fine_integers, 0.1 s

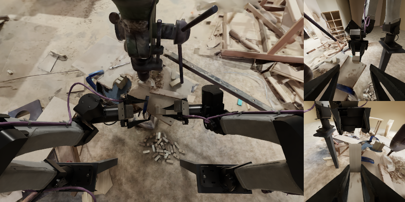R 242 -76 84, 4 96 -29, 99 0 14, 22. L 232 11 136, 15 -98 -14, -98 -13 -15, 67. Camera 96 -15 612, 35 0 -94, 1 -100 1
24199,-7616,8351,-13747,-15205,-11759,2212,23234,1082,13617,13548,-13614,13474,6692

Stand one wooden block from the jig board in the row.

23774,-7706,8429,-13663,-15105,-11736,1160,23031,938,14220,13243,-13753,13544,6754
